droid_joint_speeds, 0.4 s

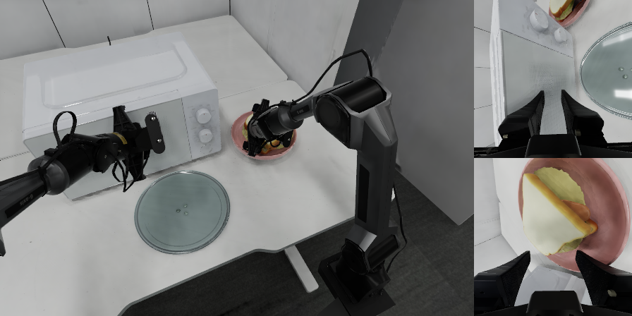R joints 9 112 -57 81 -16 48, 466 -291 69, 66 -15 -73, -57 53 -62, 84. L joints -35 105 -72 3 14 66, 424 26 195, 64 -39 -67, -71 4 -70, 30. Camera -112 21 727, 58 -26 -77, -40 -92 0

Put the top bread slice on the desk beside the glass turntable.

[-0.04, 0.08, -0.08, 0.21, 0.05, -0.22, 0.15, -0.21, -0.27, 0.84, -0.36, -1.04, 0.49, 0.70]
